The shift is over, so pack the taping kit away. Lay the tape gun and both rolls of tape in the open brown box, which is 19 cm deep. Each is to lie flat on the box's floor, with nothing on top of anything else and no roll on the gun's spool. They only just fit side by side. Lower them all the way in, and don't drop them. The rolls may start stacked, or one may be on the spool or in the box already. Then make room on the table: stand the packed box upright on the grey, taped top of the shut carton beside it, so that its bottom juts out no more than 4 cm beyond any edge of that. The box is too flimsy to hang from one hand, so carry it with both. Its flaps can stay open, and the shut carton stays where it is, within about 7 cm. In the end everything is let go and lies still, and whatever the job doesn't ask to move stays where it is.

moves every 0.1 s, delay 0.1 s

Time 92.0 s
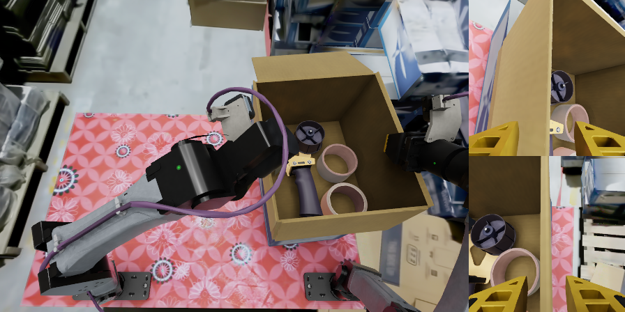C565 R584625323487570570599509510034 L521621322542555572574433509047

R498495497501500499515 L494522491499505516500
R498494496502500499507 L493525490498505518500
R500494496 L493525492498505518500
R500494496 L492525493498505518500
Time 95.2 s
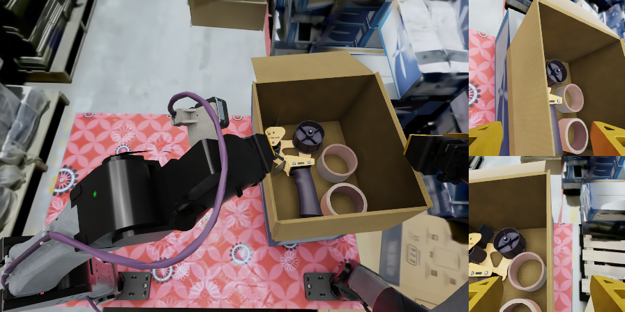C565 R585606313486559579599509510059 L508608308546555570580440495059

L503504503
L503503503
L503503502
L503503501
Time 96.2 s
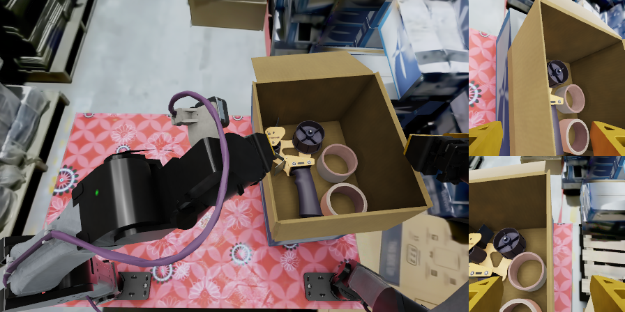C565 R585606313486559579599509510059 L508609308545555570580440495059

hold
hold
hold
hold
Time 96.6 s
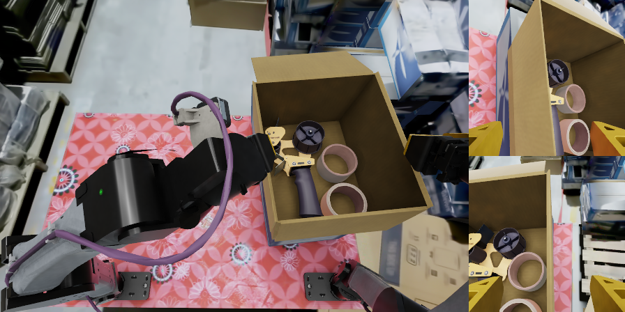C565 R585606313486559579599509510059 L509609308545556570580440496059

hold
hold
hold
hold
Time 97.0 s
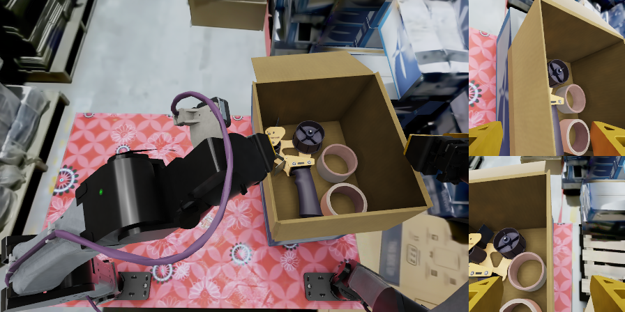C565 R585606313486559579599509510059 L509609308545556570580440496059

hold
hold
hold
hold
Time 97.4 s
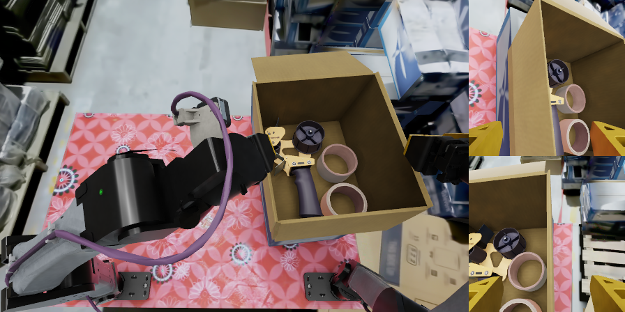C565 R585606313486559579599509510059 L509609308545556570580440496059

hold
hold
hold
hold
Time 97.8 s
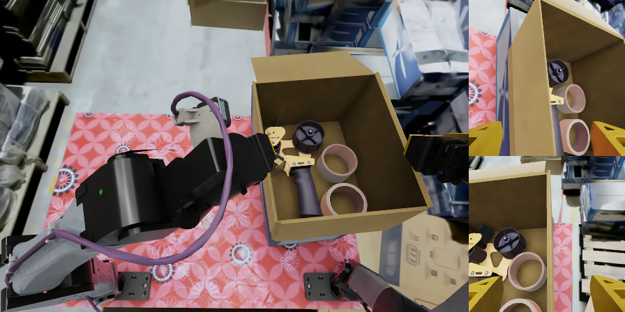C565 R585606313486559579599509510059 L509609308545556570580440496059

done
